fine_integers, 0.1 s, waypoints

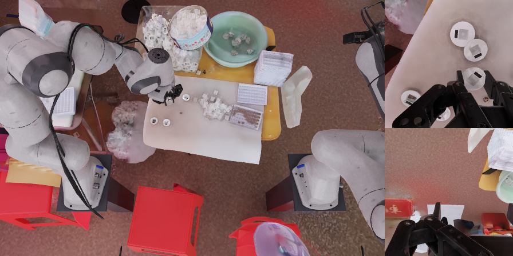R 352 -524 396, 48 2 -88, -3 100 1, 87. L 308 133 42, -1 -1 -100, 40 -92 1, 32. Camera -265 11 1217, 36 2 -93, 0 -100 -2
35229,-52442,39594,-339,26371,238,8711,30781,13323,4207,30686,6318,-164,3229

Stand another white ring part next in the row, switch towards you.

35227,-52445,39594,-337,26371,238,8709,29774,13615,6492,29689,10377,-114,0
